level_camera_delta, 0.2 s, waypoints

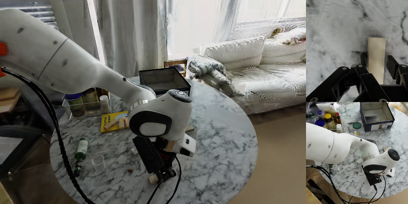R 10 585 356, -19 98 -9, -42 0 91, 40. Camera 602, -1 57 82, 100 2 0

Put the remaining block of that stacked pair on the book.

R499500500500501500460
